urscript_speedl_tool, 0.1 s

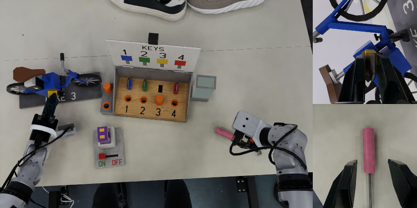R 227 785 128, -44 87 21, 45 2 89, 39. L -289 760 229, 18 10 98, -40 92 -2, 12. Camera 835, 0 96 27, 100 0 0

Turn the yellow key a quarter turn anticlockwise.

speedl(in_tool([0.000, 0.000, 0.000, 0.00, 0.00, 0.00]), a=5) # right
rq_move(130) # right
speedl(in_tool([0.005, -0.003, -0.001, 0.19, 0.00, -0.66]), a=5) # left
rq_move(255) # left
